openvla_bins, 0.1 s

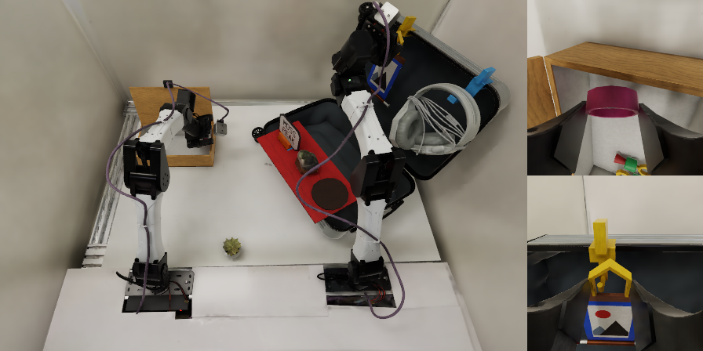R 363 -374 804, 85 -51 12, 51 75 -43, 44. L -249 -145 1125, 30 17 94, 9 97 -21, 56. Camera 950, 2 -52 -86

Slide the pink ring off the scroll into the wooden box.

128 129 130 128 128 128 0 128 128 128 128 128 128 45
